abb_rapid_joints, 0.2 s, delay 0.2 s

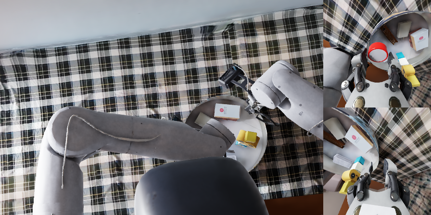R joints -31 -33 23 -105 -24 6 86, 365 -267 102, -1 -1 -100, 64 -77 0, 31. L joints -2 -94 19 -94 -156 34 68, 247 -84 109, 2 2 -100, 68 -73 0, 56. Camera 175 31 1277, 18 -2 -98, -11 -99 0
T_ROB_R: MoveAbsJ [-30.6,-32.7,23.0,-104.9,-23.8,6.0,86.0], vmax, fine, tool0;
T_ROB_R: g_MoveTo 31.0;
T_ROB_L: MoveAbsJ [-1.9,-94.5,19.0,-94.0,-156.0,34.2,67.6], vmax, fine, tool0;
T_ROB_L: g_MoveTo 55.9;

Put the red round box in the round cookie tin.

T_ROB_R: g_MoveTo 30.3;
T_ROB_L: MoveAbsJ [6.3,-102.9,23.7,-80.0,-147.1,37.1,61.1], vmax, fine, tool0;
T_ROB_L: g_MoveTo 15.4;
